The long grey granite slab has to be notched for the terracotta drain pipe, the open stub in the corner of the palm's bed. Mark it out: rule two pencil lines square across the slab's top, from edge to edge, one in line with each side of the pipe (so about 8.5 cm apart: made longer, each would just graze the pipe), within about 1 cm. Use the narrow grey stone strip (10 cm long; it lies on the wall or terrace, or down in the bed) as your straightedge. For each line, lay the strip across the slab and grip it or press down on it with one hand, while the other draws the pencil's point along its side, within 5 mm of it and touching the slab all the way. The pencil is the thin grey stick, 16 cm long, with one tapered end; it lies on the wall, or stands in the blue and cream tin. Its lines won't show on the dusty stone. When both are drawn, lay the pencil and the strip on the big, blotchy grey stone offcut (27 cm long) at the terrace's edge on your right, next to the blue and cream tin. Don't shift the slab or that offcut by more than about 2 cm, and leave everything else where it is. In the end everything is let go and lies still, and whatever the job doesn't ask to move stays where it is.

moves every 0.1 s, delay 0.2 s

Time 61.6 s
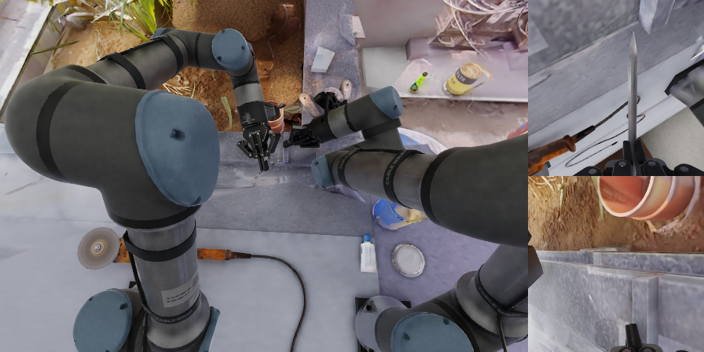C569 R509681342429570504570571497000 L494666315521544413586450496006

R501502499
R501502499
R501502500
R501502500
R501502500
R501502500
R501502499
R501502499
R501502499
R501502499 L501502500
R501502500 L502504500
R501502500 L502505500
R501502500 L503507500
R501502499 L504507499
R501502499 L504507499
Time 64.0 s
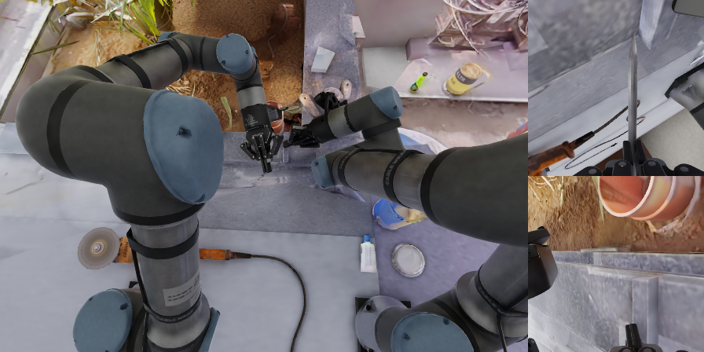C569 R509681342429570504570571497000 L496669315521544413586450496006

R501502499 L501502516
R501502500 L501502519
R501502500 L501502520
R501502500 L501502521
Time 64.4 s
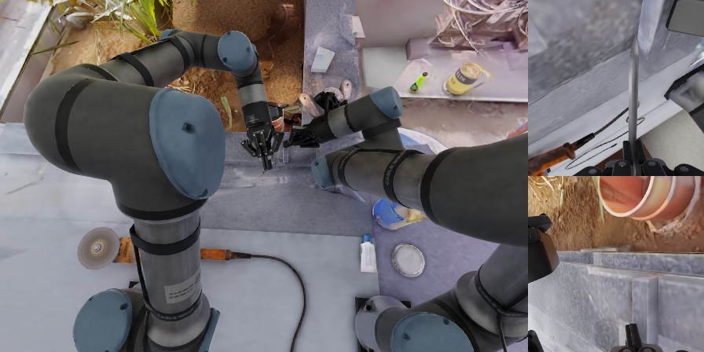C569 R509681342429570504570571497000 L497670317521544413586450496006

R501502499 L501502521
R501502499 L501502521
R501502499 L501502521
R501502499 L501502521
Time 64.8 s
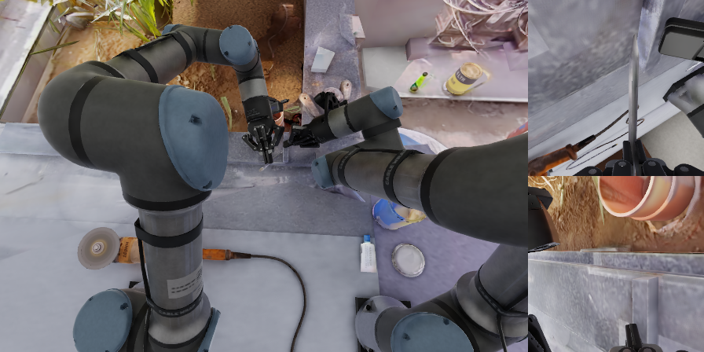C569 R509681342429570504570571497000 L497670322521544413586450496006

R501502500 L501502521
R501502500 L501502522
R501502500 L501502522
R501502499 L501502521
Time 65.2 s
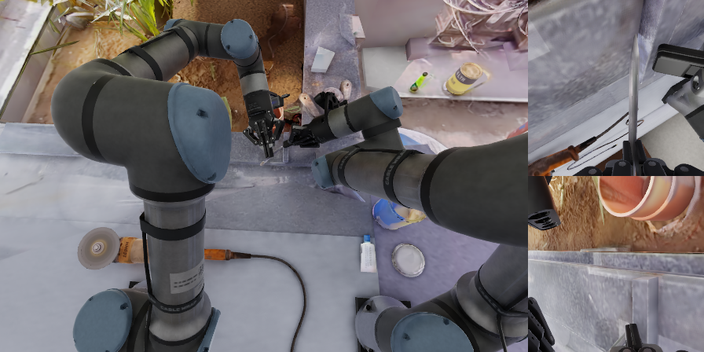C569 R509681342429570504570571497000 L498670327521544413586450496006

R501502499 L501502520
R501502499 L500502516
R501502499 L500502515
R501502499 L500502514
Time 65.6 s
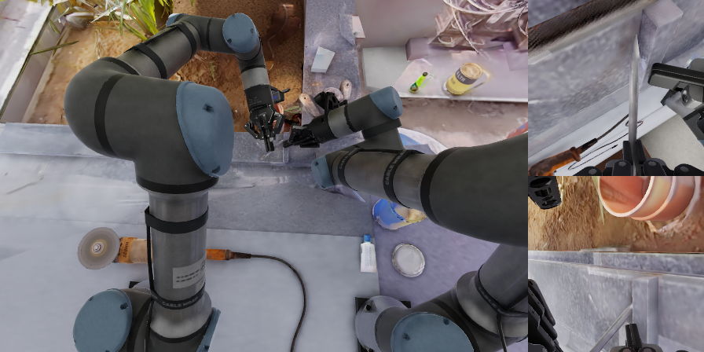C569 R509681342429570504570571497000 L498671332521544413586450496006

R501502499 L500502511
R501502499 L500502509
R501502499 L500501508
R501502499 L500501505
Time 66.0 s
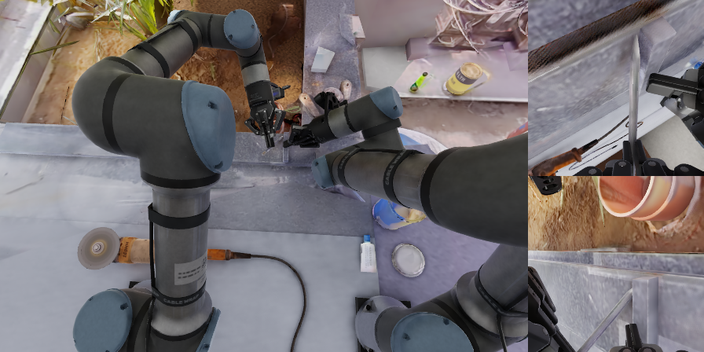C569 R509681342429570504570571497000 L498671335521544413586450496006

R501502499 L499501504
R501502499 L498499502
R501502499 L497497502
R501502499 L496496501
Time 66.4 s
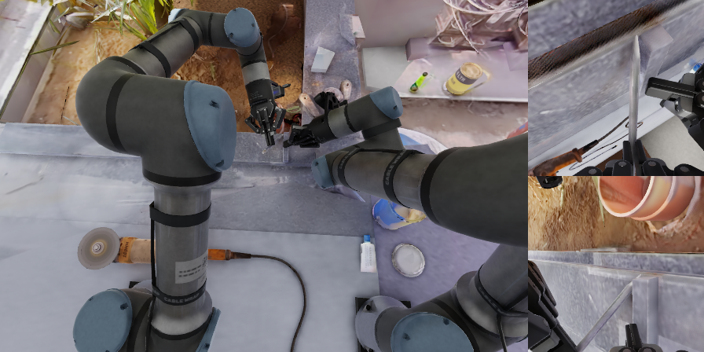C569 R509681342429570504570571497000 L499671337521544413586450496006

R501498499 L495492501
R501494499 L493489501
R501489499 L492486501
R501483500 L492485501
